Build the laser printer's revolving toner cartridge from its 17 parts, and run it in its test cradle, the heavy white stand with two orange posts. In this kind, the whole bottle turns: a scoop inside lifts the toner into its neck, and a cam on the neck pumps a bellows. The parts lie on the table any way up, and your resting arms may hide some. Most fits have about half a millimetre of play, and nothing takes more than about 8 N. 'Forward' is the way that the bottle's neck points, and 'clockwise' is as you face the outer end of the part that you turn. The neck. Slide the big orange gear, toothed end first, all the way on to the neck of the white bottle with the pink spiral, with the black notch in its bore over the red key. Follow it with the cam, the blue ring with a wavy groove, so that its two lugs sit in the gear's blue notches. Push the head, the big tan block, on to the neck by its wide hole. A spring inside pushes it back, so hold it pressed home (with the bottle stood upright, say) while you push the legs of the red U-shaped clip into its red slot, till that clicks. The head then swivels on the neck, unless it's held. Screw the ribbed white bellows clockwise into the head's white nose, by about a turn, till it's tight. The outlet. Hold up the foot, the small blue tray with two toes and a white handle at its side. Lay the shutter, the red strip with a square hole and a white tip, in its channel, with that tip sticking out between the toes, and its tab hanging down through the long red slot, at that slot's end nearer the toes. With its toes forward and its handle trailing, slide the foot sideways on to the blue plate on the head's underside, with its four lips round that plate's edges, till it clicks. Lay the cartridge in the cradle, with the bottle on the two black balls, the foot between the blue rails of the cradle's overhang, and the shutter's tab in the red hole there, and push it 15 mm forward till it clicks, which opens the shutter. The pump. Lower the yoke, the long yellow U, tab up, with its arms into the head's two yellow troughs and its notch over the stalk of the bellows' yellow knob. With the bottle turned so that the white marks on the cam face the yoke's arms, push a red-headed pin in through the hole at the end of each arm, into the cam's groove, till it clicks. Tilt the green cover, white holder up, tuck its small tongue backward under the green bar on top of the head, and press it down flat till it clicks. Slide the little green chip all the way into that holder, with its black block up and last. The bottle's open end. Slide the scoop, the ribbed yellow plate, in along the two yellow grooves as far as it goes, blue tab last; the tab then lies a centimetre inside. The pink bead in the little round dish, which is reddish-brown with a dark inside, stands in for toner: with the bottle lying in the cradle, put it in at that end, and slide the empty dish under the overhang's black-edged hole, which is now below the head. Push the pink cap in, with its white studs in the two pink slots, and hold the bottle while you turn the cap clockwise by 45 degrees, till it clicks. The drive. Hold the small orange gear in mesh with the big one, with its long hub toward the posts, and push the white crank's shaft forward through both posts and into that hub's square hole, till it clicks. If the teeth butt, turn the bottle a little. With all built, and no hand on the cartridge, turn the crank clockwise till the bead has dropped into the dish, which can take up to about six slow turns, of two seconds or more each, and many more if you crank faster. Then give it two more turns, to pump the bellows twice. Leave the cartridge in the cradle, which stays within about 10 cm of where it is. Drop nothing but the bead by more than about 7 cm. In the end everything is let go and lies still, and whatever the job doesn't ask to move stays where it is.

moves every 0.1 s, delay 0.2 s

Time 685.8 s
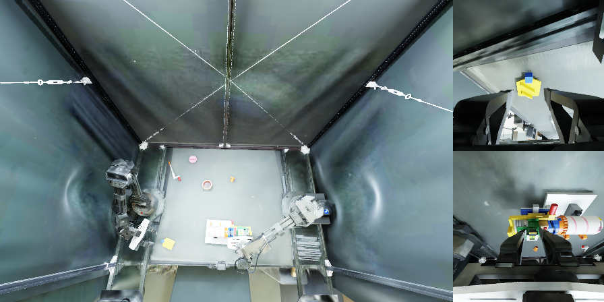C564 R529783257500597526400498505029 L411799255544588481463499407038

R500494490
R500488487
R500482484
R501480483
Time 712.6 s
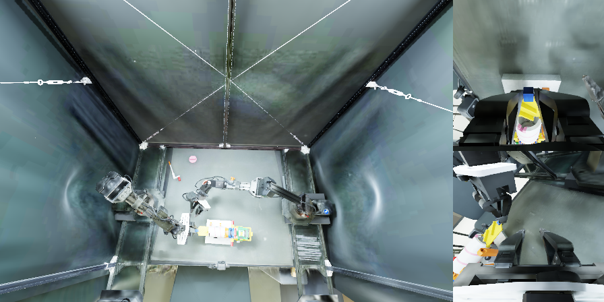C564 R459793289452549427440542568031 L469791266539592494494496400013

L499498498
L499498498
L499499498
L499498498
L499499498
L499499498
L499499498
L499499498
L499499498
L499499498
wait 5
L501501500
L504501501
L505502501
L507502501
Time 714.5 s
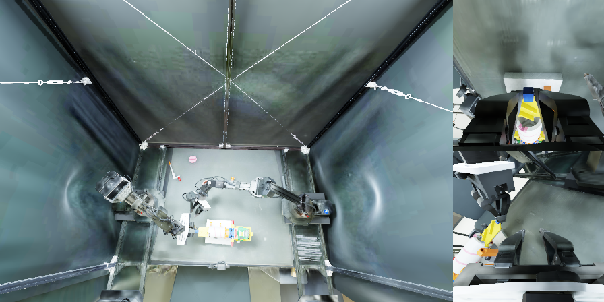C564 R459793289452549427440542568031 L469791265540591493494495400013

L510502501
L513501502
L510500502
L507500501
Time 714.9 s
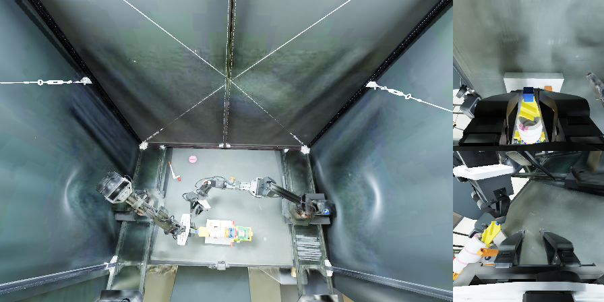C564 R459793289452549427440542568031 L470791265540592493493495400013

L505500501
L504500501
L504500501
L504500501
L504500501
L504500501
L504500501
L503500501
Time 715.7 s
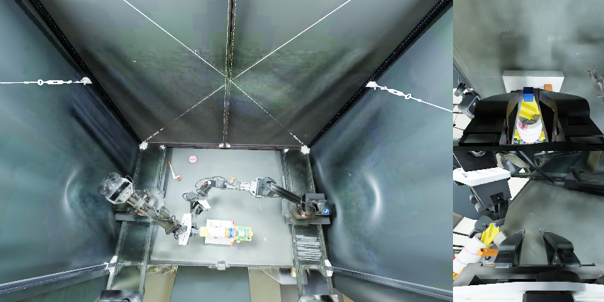C564 R459793289452549427440542568031 L471791265540592493493495400013

hold
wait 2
L504499501
L506500501
L506500500
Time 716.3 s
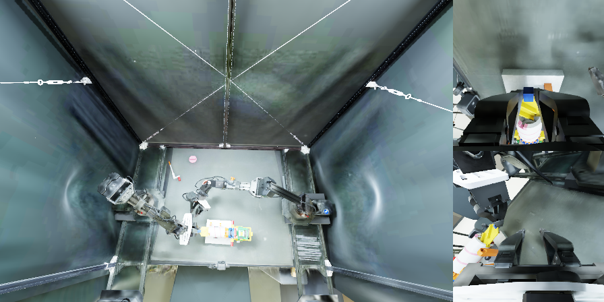C564 R459793289452549427440542568031 L472791265540592493493495400013

L507500500
L507500499
L507500500
L508499500
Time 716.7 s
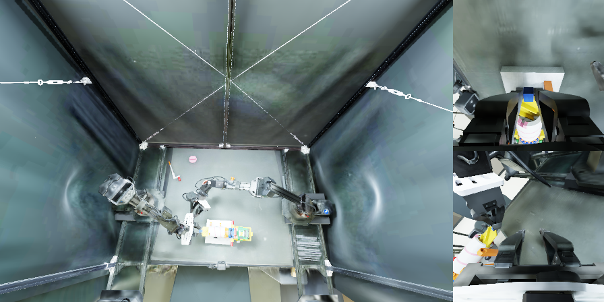C564 R459793289452549427440542568031 L474791265539592493493495400013

L508500499
L508499499
L508499499
L508500500
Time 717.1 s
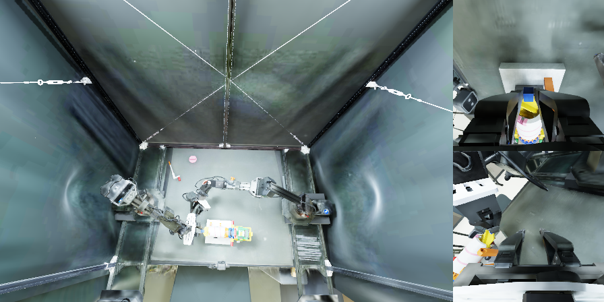C564 R459793289452549427440542568031 L477791265539592493493496400013

L507499499
L507499500
L508499500
L508499500
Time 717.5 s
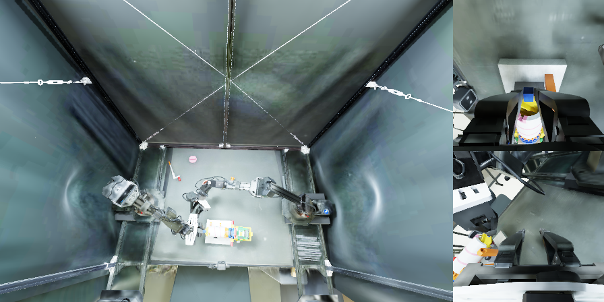C564 R459793289452549427440542568031 L480791265539592493493496400013

L508499500
L508499499
L507500499
L504499500
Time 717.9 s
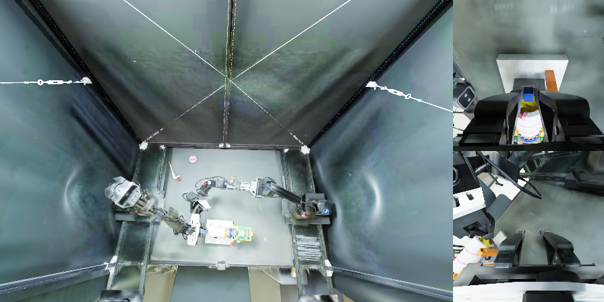C564 R459793289452549427440542568031 L482791265539592493493496400013

hold
hold
hold
L500499500500499500515
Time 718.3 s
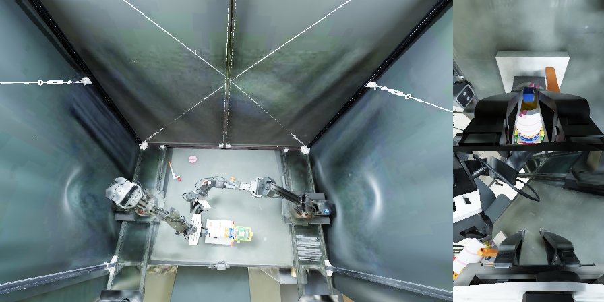C564 R459793289452549427440542568031 L484792265539592493493496400013

L500499500500499500515
L500500500500500500511
hold
hold
hold
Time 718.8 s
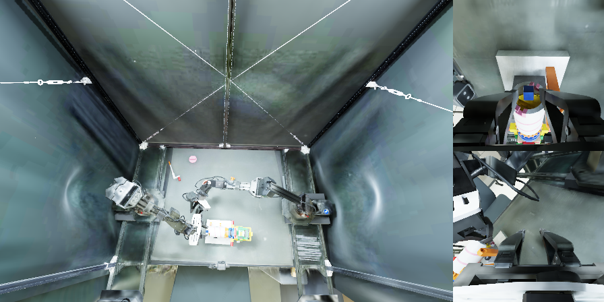C564 R459793289452549427440542568031 L484791265540592493493496400026

hold
L495500500500499498500
L491501500500499496500
L490501500500500496500
L489501499501502494500
L488501499501501492500
L488501498501502492500
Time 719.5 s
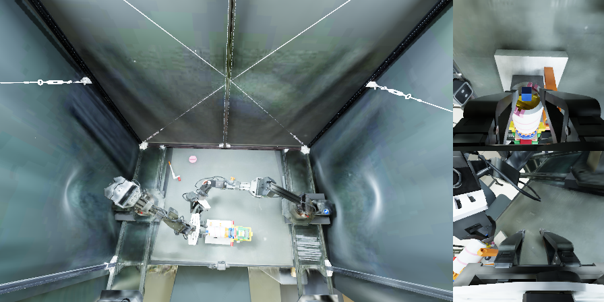C564 R459793289452549427440542568031 L483791265544590494496495400026

L489501498501502490500
L490502500502502488500
L491502499502503487485
L491502498503504487485
